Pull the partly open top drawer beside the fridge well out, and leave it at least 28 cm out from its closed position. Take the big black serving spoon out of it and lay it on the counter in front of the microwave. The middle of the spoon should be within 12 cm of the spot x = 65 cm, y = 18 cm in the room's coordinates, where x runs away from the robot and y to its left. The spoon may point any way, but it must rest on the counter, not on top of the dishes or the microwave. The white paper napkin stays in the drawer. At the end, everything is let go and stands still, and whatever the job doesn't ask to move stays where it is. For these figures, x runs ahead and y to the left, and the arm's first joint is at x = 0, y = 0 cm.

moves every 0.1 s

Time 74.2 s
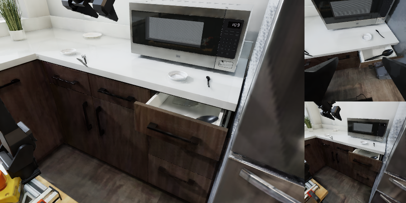C532 R463524409545565561580500440087

R510514500499507503500
R519527500499514505500
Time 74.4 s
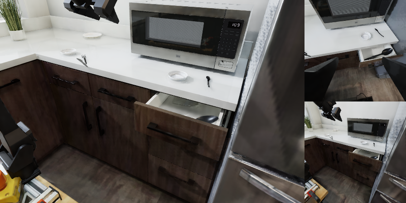C532 R465527409547566558577501436086

R529541500498521508500
R534547500498525509500
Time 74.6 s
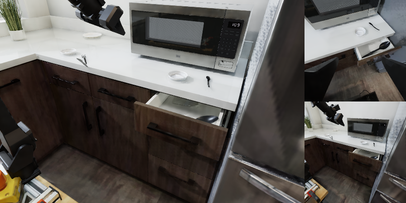C532 R471536409552570549566504425086

R536550500498527510500
R535550500498526509500
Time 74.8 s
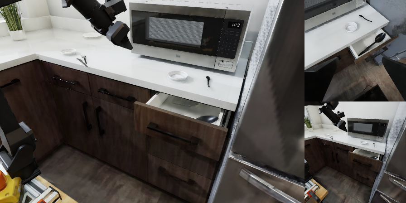C532 R478546409555574537550506414086

R535550500498526509500
R536550500498526510500
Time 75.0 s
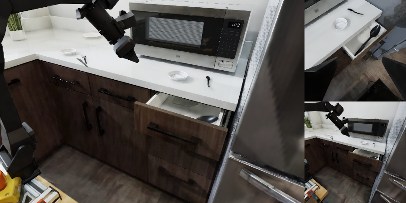C532 R485557409556579526533507406086

R535551500498527510500
R535549500498526509500
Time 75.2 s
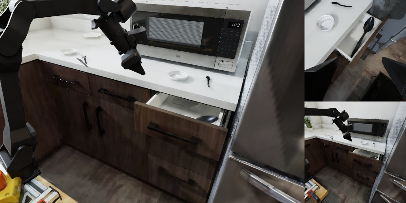C532 R492567409554583514515507401086

R535549500498526509500
R534550500498526510500
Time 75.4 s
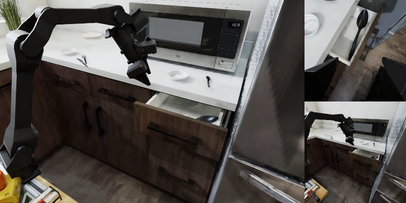C532 R499578409550586502496505400086

R532551497498526510500
R529552496498526509500
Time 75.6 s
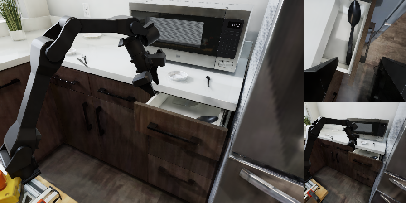C532 R505588408544590492478502403086

R525553493498524508496
R523554490499522508500
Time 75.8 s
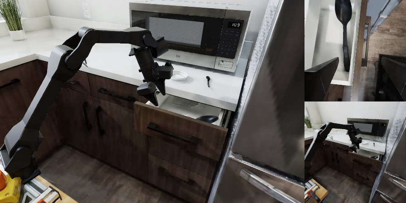C532 R510599407537592483462499408082

R518548490500513504500
R516541492500504501500
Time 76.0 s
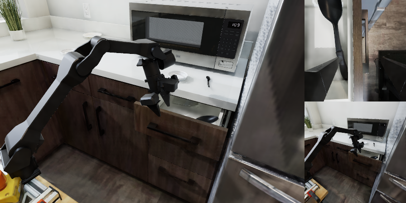C532 R513609404533592480454497411082

R511530496
R509521497
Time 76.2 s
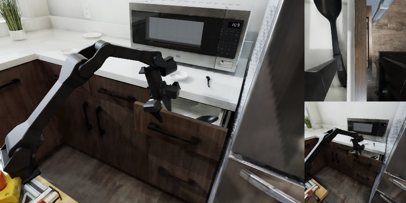C532 R515615403533592480455497411082

R505510497
R502503499
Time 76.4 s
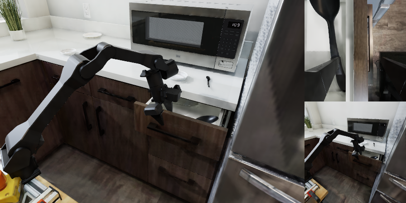C532 R516617403533592480455497411082

hold
hold
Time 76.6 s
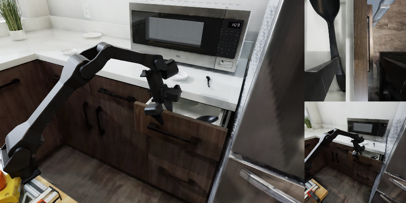C532 R516617403533592480455497411082

hold
hold
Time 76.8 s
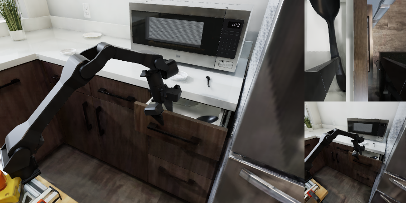C532 R516617403533592480455497411082

R500500500500501500460
R500499501500500500460
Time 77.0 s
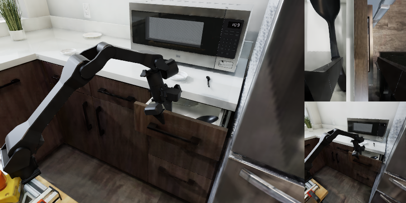C532 R516616403533592481455498411057

R500500500500500500461
R499500499500500500483
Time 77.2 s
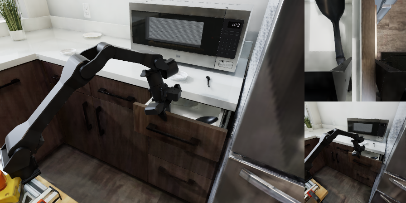C532 R516616404534592481455499411031

hold
hold
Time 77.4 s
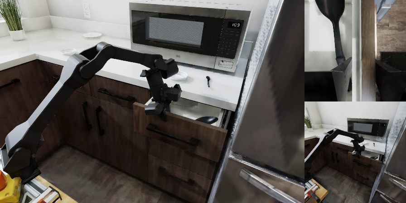C532 R516616404534592481455499411031

hold
R494500490
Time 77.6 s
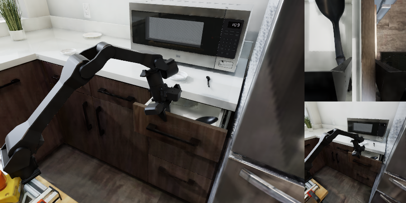C532 R516616403534592482455499411031

R489502478
R483502466
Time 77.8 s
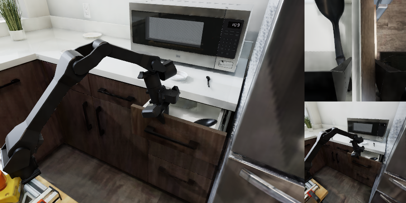C532 R513617398534592482454499411031

R478503458
R476502452
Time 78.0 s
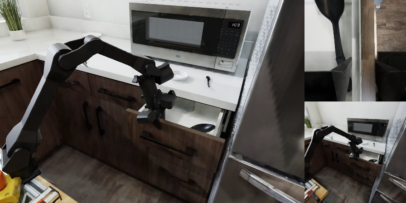C532 R509617389534592482454499411031

R474502451
R475502451
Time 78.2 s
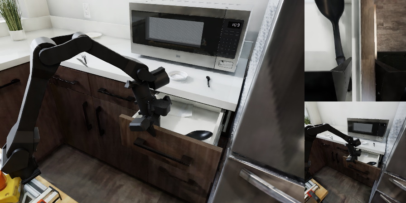C532 R504617379534592482454499411031

R474502451
R475502452
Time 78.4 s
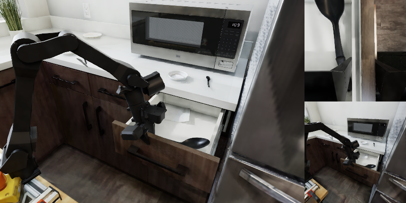C532 R499617369534592482454499411031

R475503453
R480502462
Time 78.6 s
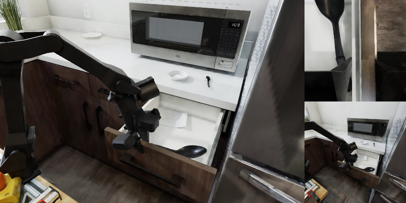C532 R494617360534592482454499411031

R485501472
R492500486
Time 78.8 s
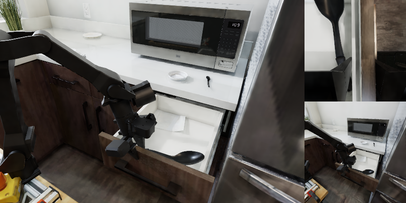C532 R491617355534592481454499411031

R496501495
hold
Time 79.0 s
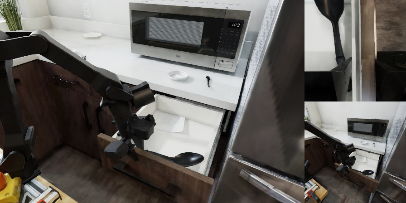C532 R491617354534592481454499411031

hold
R499501501500500500515
R500500501500499500515
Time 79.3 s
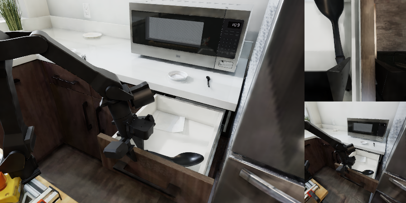C532 R490617354533592481454498411043

R500500501500499500509
hold
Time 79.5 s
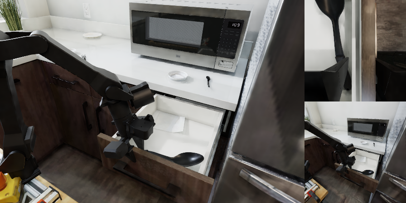C532 R490617354533593481455498411045

hold
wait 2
R500483500498499503500
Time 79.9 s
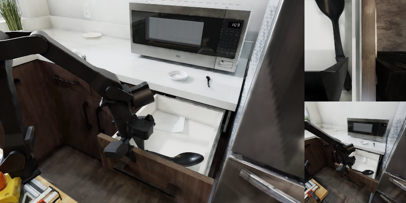C532 R491616354533593481455498411045

R500467500496498507500
R505454506494497511500
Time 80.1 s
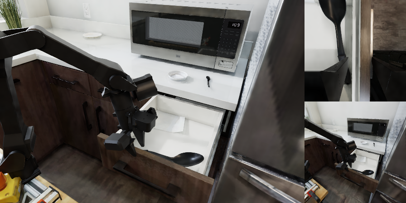C532 R491609355527594479457492410045

R511449511492495513500
R524474524491495514494
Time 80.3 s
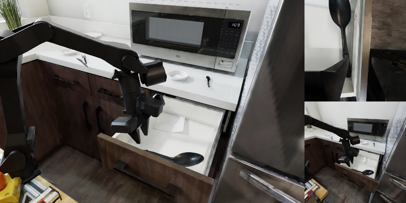C532 R495599358520595474461483409044

R533502533491495514494
R526524525493496512494
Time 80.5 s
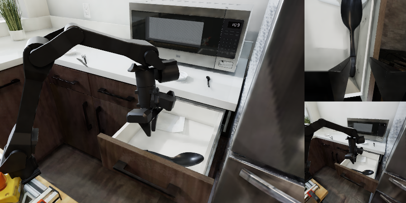C532 R501602364512594469467474409038

R514531513495497509500
R505521504497498505500
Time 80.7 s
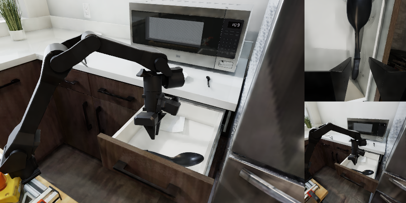C532 R503608366507594466469470410035

R502507501
hold
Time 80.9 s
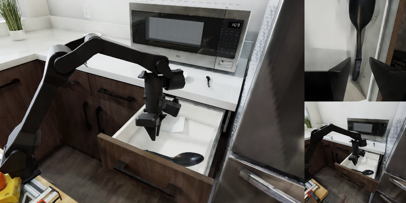C532 R503608367507594466470470410036

hold
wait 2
R509514491
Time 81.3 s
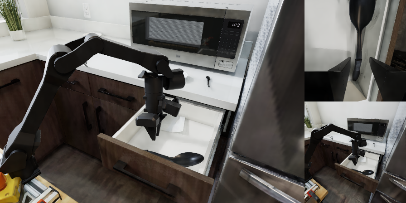C532 R504609366507594466470469410036

R517527482
R516534480
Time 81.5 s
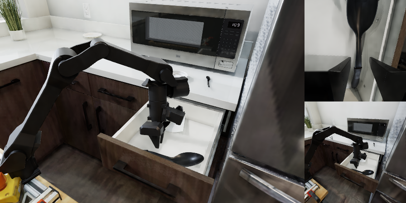C532 R507615362506594466470469410036

R511534484
R505526489
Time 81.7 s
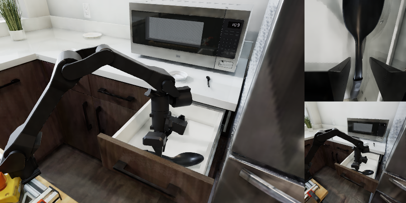C532 R509622359506594466470469410036

R502519493500500501500
R502509497500500501464
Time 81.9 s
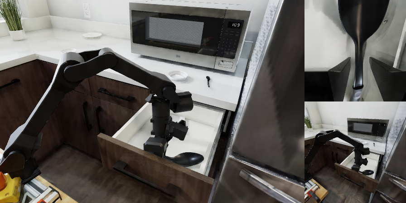C532 R509625358506594466470469410029

R500503499500499500464
R500500500500500500479
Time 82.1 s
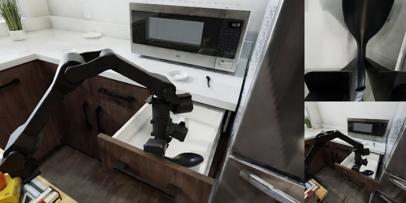C532 R509625358506594466470469410011

R500499500500500500490
R500500501500500500490
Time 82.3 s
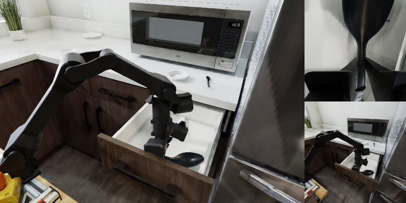C532 R509625358506594466471469410011

R500500500500500500490
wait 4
R501481501502499499490
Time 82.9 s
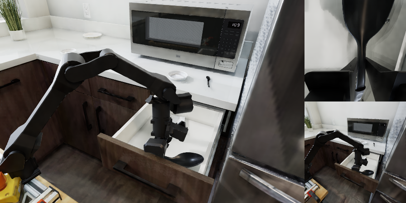C532 R509624358506594466471469409011

R501461503503499499490
R501442504505499498490
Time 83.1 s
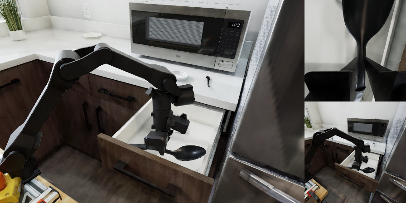C532 R510615359507595469471472408011

R501434505506499498490
R498430507505488498490
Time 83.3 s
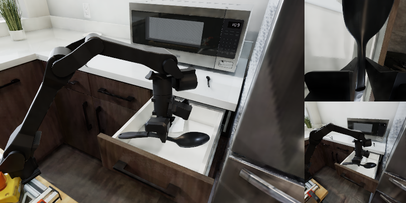C532 R510601360509596473473476407011

R493431509503478497490
R487438517501467495490
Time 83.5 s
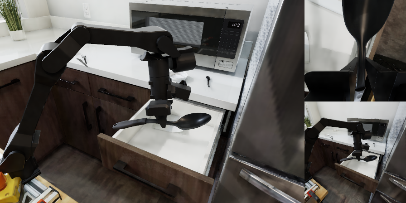C532 R509588362516596477490479403011

R484443524501463494490
R480464540499460495490
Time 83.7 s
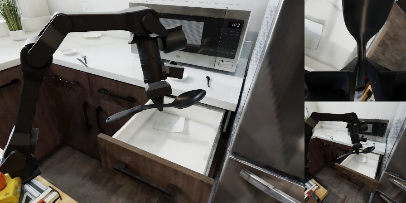C532 R505577368525595483516479404011

R477481552498460494490
R475495562498460494490
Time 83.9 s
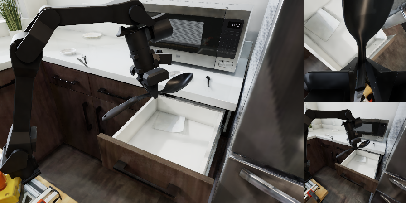C532 R501575379532594491541477412011

R475499564498461494490
R474500565498461494490
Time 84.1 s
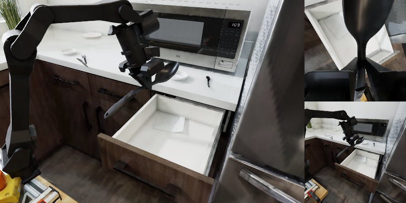C532 R496575392538593499563474427011

R474500565498462494490
R474500565498461494490
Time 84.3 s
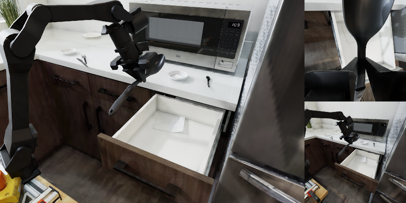C532 R490575406540591509579471446011

R474499566498461494490
R475500566497463491490
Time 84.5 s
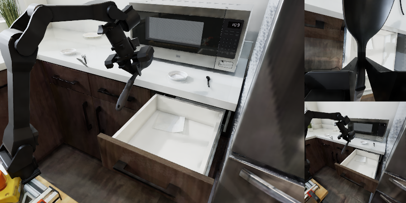C532 R485575419540590519589466470011

R475500565496465488490
R475500565496465486490
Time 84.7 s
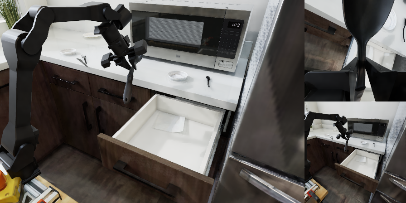C532 R480575432542587527591458494011

R475500565495465486490
R474500565495466486490
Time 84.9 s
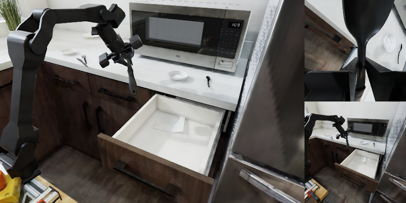C532 R475575445542584535585450517011

R474500565495466485490
R474502565496465486490
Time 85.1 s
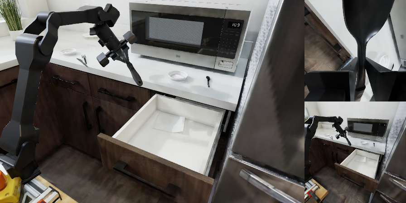C532 R470576459541581542573443539011

R475502565496465486490
R480518557495466486490
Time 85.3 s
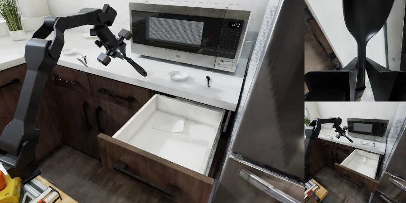C532 R465577472536579550556439556011

R484531550495467486490
R491537532496477490490
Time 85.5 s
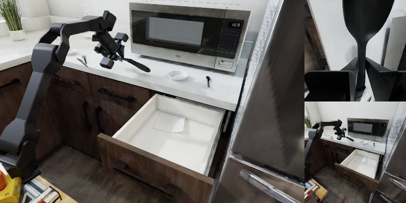C532 R462585480531578554536437569011

R496534517498486494490
R499523506500495498490
